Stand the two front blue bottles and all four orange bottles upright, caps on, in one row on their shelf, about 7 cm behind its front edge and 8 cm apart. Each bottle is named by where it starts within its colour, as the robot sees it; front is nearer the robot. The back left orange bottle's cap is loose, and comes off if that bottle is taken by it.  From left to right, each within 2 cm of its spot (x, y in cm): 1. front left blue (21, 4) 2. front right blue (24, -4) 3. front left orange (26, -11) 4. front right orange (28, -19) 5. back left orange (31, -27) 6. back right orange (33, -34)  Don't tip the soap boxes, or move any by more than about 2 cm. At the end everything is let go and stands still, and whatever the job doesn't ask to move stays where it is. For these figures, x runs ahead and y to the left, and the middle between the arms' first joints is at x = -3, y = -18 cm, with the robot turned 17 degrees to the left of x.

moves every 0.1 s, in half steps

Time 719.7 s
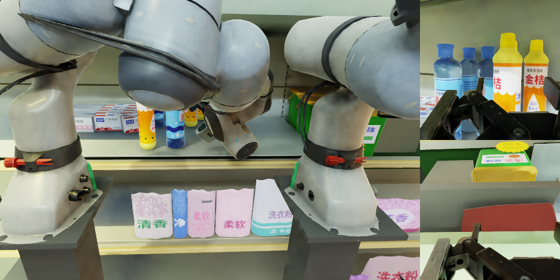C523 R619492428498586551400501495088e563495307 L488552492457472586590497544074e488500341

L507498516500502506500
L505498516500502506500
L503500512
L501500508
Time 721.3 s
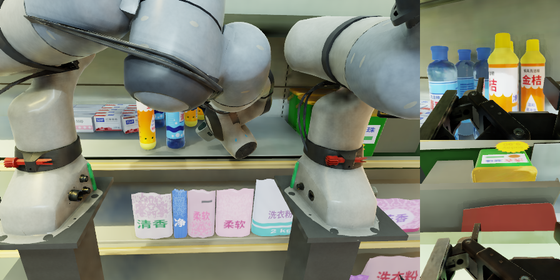C523 R619492428498586551400501495088e563495307 L489552494459471586590500543074e489501343

L477512547494480496500
L466522566490472493500
L455528575491468491500
L451530571493468490500
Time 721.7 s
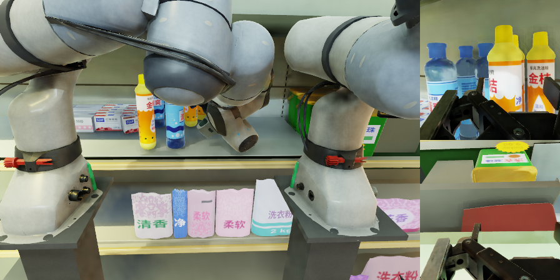C523 R619492428498586551400501495088e563495307 L485553503452474584586502551074e493501352

L461526552497474490500
L468522536499480492500
L472520524500486494500
L477518515500488496500
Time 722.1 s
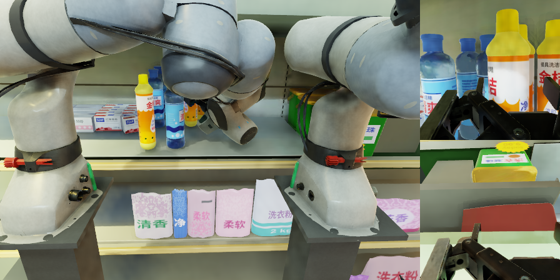C523 R619492428498586551400501495088e563495307 L480555510445477580582501557074e495501361

L477518513500490496500
L479516513500490496500
L481516509500492496500
L486516507500492494500
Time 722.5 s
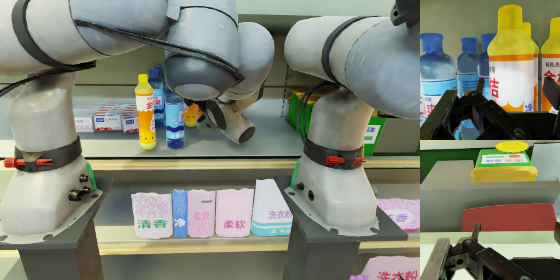C523 R619492428498586551400501495088e563495307 L479555512444476580582502558074e496502363

L488516503500494494500
L490516501500494494500
L490514499500494494500
L490514499500494494500
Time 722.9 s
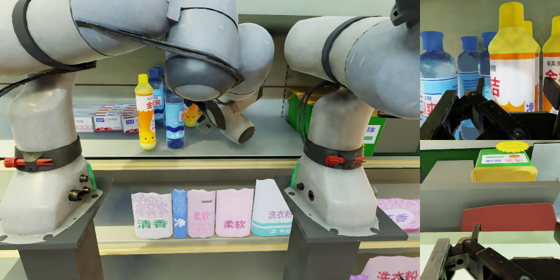C523 R619492428498586551400501495088e563495307 L478556512444477579581501558074e496502363

L492512501500494496500
L496510502500496498460
L498506502500496500460
L498502498500498500460
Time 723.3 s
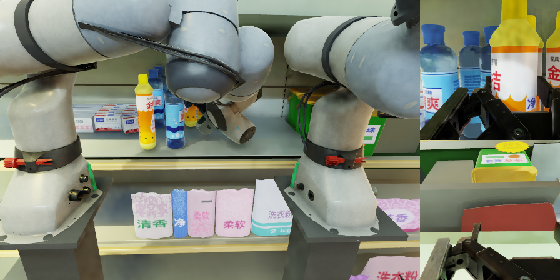C523 R619492428498586551400501495088e563495307 L477557513442478578580500560052e496503364

L498498496502498500460
L498498496502498500460
L500496496502500500460
L500496496502500500460
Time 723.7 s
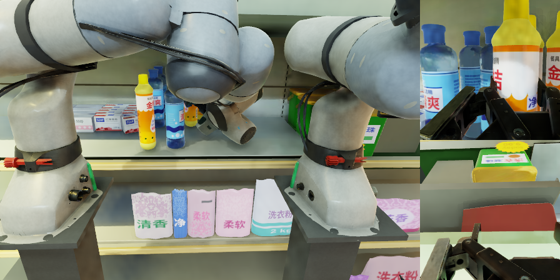C523 R619492428498586551400501495088e563495307 L477557513442478578580500560046e496504364

L500498498
L500496498
L498496498
L498498498
L498492498
L498488498
L498482498
L498476498
L498476498
L498476498
L498476498
L498476498
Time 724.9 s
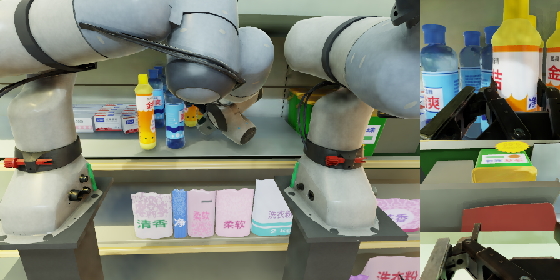C523 R619492428498586551400501495088e563495307 L478557512441477578580500560046e496504364

L498476498
L498478498
L496484496
L496492496
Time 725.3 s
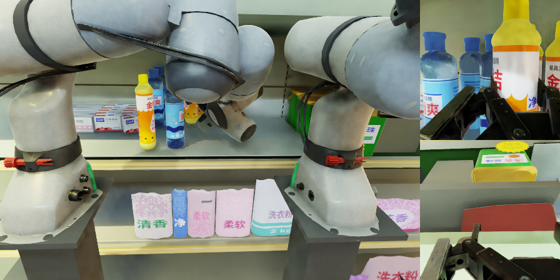C523 R619492428498586551400501495088e563495307 L478554512442476577580498560046e496503363

L496500498
L498502500
hold
L502504502
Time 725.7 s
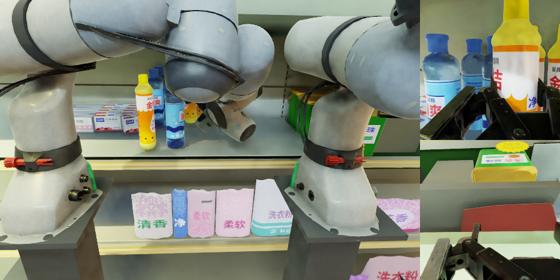C523 R619492428498586551400501495088e563495307 L477554512441476577580499560046e496503363

L502504502
L502504502
L502504504
L502504504
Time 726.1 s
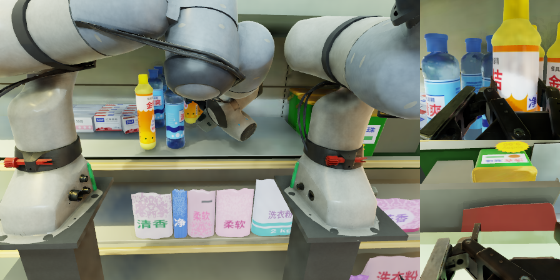C523 R619492428498586551400501495088e563495307 L477554512442477578580499560046e496502363

L500504504
L500504502
hold
hold
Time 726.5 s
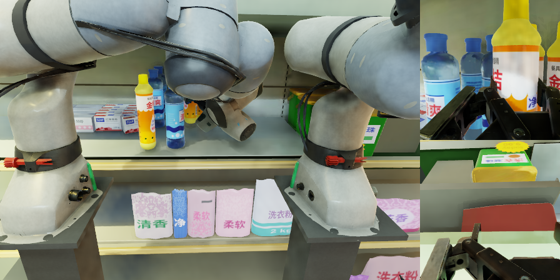C523 R619492428498586551400501495088e563495307 L477554512442477578580500560046e496502363

hold
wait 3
L511498491
L519498477
L533498452500508500490
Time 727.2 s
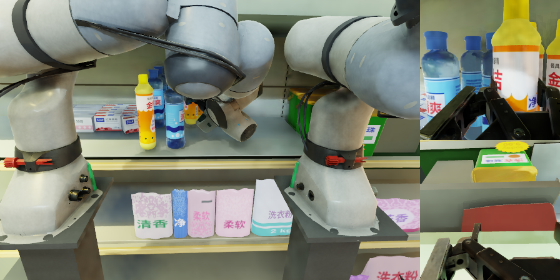C523 R619492428498586551400501495088e563495307 L478555511442478578580500559046e495501362

L543496429502516500490
L544492407502524502490
L535488394504530502490
L522488399504530498490
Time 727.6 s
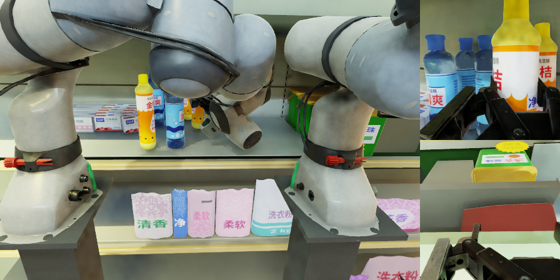C523 R619492428498586551400501495088e563495307 L487556500452478585587502550046e492499352

L514490403504526496490
L510490406504520496490e450486403
L509490416504516496490
L507492414504510494490
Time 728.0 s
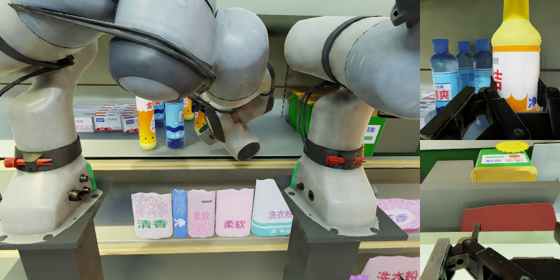C523 R619492428498586551400501495088e563495307 L492555487462478590592503540046e486496338

L504492410504504494490
L497490416504498492490
L488488411504490492490
L479490415504486492490
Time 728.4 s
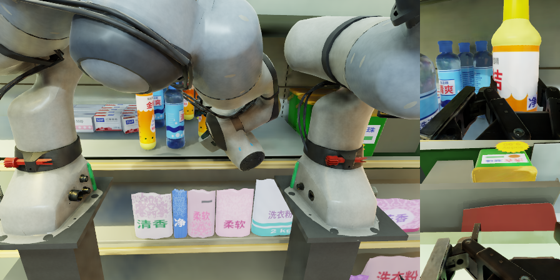C523 R619492428498586551400501495088e563495307 L495555475464477591593502537046e481493332

L475490426502484494490
L470494434502482496490
L467496444502480496490
L467498452502482498490
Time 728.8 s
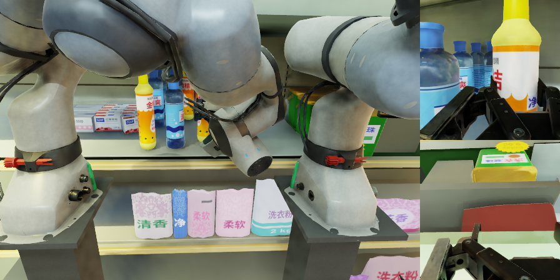C523 R619492428498586551400501495088e563495307 L494555468460478589591501541046e479489330

L472498462502484498490
L476500466502486498490
L478502469504486498490
L480504471504486498490
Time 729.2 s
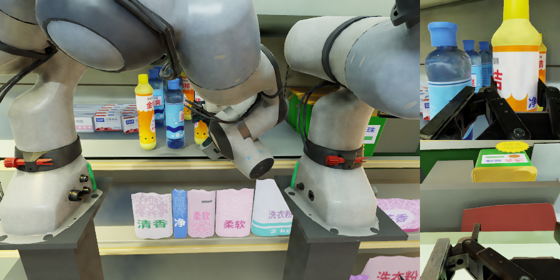C523 R619492428498586551400501495088e563495307 L491556464456478587589501545046e478487329

L484508475504488498490
L487512479504490498490
L489512485504492498490
L491508487504492498490
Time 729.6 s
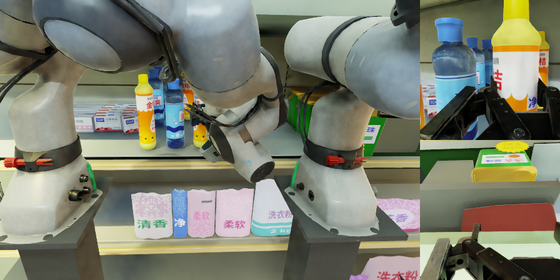C523 R619492428498586551400501495088e563495307 L491558462455478587589501546046e478488329

L491504491504492498490
L491504491504492498490
L491504491504492498490
L491504491504492498490
L492504494504494498490
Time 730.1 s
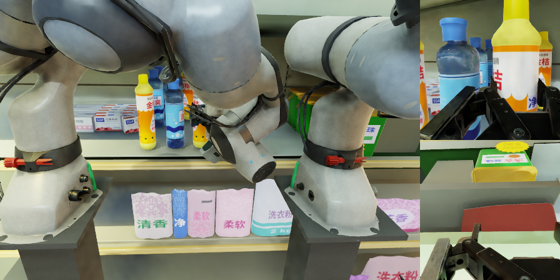C523 R619492428498586551400501495088e563495307 L490558461453478585587500548046e478488329

L496504498
L498504502
L500504502
L502504504
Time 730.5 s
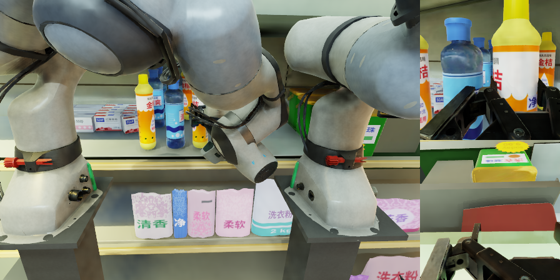C523 R619492428498586551400501495088e563495307 L489558461451478584587499550046e478489329

L502504504
L502504502
L502504500
L502506500
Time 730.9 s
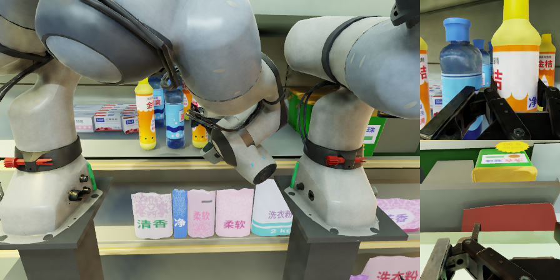C523 R619492428498586551400501495088e563495307 L489557461452476584587499550046e478490329

L502506498
L502506498
L502506498
L502506498498500500522
L502506498498500500522
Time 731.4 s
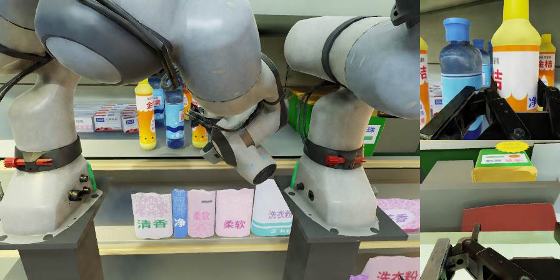C523 R619492428498586551400501495088e563495307 L489558461452476584587499550049e478491329

L502506498498500500522
L502504500498500500515
hold
L498494504
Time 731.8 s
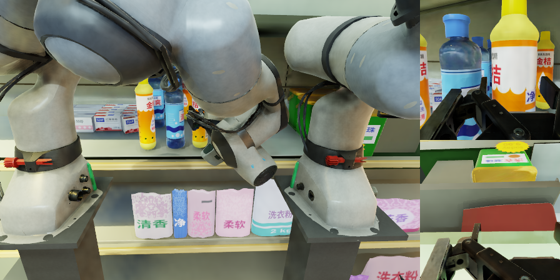C523 R619492428498586551400501495088e563495307 L490559461452477585587500549068e478491328

L498494504
L498494504
L498494504
L498494504
L498496502
L498496502
L507498486
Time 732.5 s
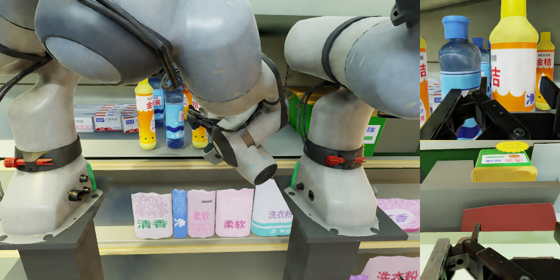C523 R619492428498586551400501495088e563495307 L490558461452477584587500550068e478491328

L516500471500502500500
L533498456500508500500
L548498443500514500500
L556498441500522500500
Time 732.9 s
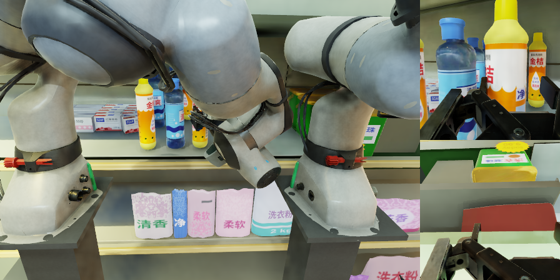C523 R619492428498586551400501495088e563495307 L494558458455477587589500546068e476491326

L559496448500528500500
L562496468500536500500
L565496488500544500500
L557494512500544498500
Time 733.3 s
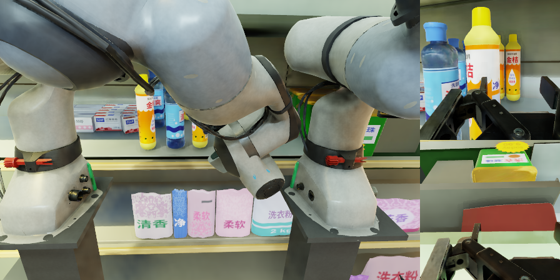C523 R619492428498586551400501495088e563495307 L505559452470478593595501531068e472491321

L546492527502542498500
L541490545502538498500e489530481
L541492557504536498500e499544486
L544492571506532498500
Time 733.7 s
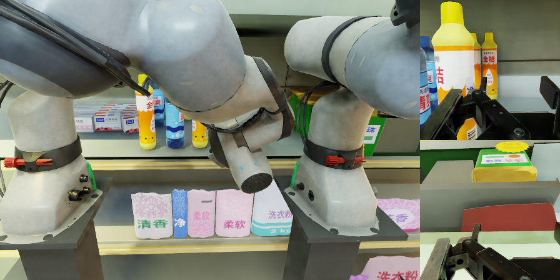C523 R619492428498586551400501495088e563495307 L511558459485480597599501516068e471493320

L545492579506528498500
L545496581506524498500
L547500587504520496500
L553504589502518496500
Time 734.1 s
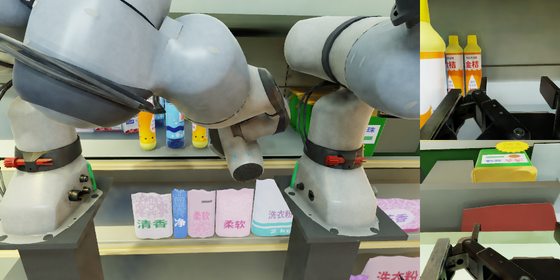C523 R619492428498586551400501495088e563495307 L516557470493478597600501507068e475500322

L556506592502518496500
L546508569502516498500
L544508571502516498500
L546508573502516498500
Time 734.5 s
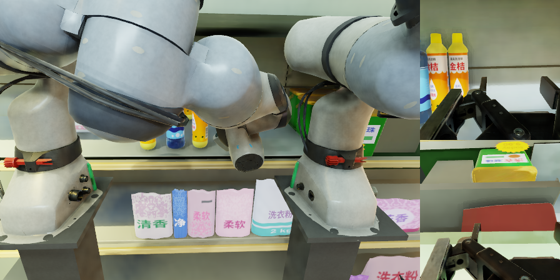C523 R619492428498586551400501495088e563495307 L522557482497478598600501503068e481506329

L549506583502518498500e544530565
L540508567502514496500e538512559
L533510574500514496500
L531510580498512496500
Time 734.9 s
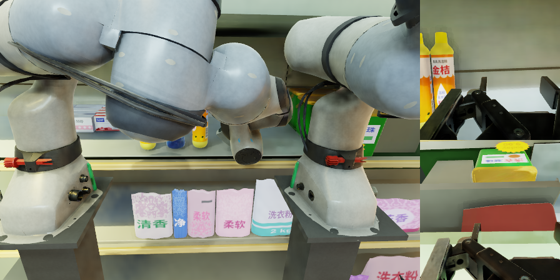C523 R619492428498586551400501495088e563495307 L526556492501477597600502499068e486509337

L531508580498514496500e538510570
L523506586500514496500e537510576
L512508591500512496500
L492508590500508494500
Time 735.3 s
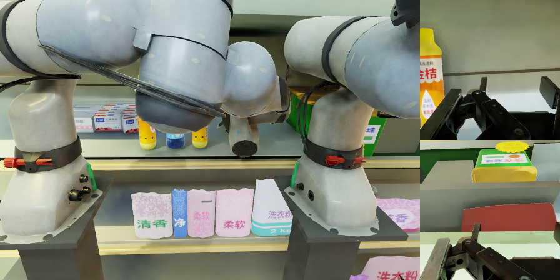C523 R619492428498586551400501495088e563495307 L527556504503477597600502497068e491510347

L481506581498504494500
L486508557498506496500e519490555
L483506541500502496500e515478547
L480506529500500494500
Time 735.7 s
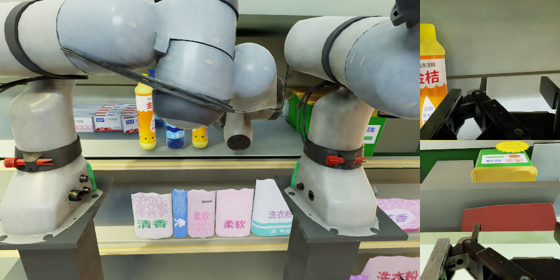C523 R619492428498586551400501495088e563495307 L523556514502477597600503499068e494511354

L479506523499498492500
L479506519499498492500
L483504515499498492500e508454533
L485502511499498492500e508450533
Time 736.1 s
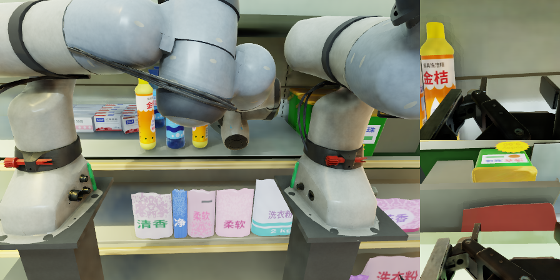C523 R619492428498586551400501495088e563495307 L519557517499475597600503502068e495511357

L487504509497496492500
L488504507495496492500
L490500505495496492500
L488500505495494492500
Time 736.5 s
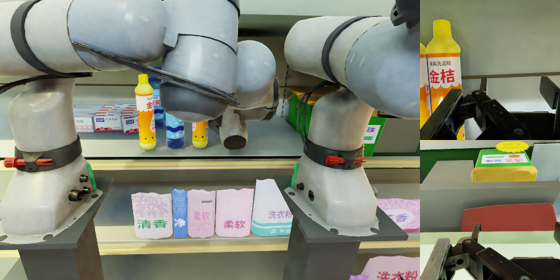C523 R619492428498586551400501495088e563495307 L516557519497475597600503504068e495510359

L490500503494494494500
L494502502494496494500
L498502500494496494500
L500500498494498494500
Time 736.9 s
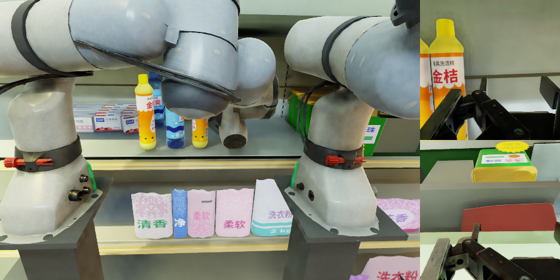C523 R619492428498586551400501495088e563495307 L515557519495475597600502505068e495508360

L500500496496498494500
L500500496496498494500
L502500498496498494500e503456518
L504498498494500496500
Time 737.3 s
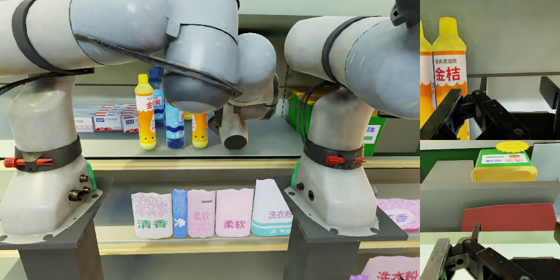C523 R619492428498586551400501495088e563495307 L514558519494476597600502506068e496506361

L506496500496500496500
L504496500
hold
L502502498
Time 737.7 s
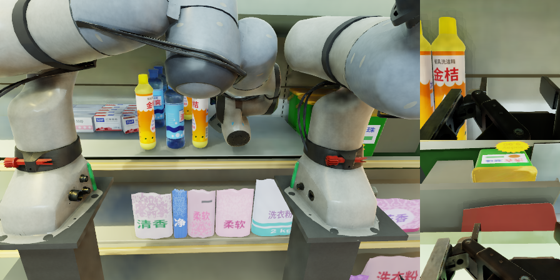C523 R619492428498586551400501495088e563495307 L515557519493478597600499507068e496501363

L502504498
L500504498
hold
hold
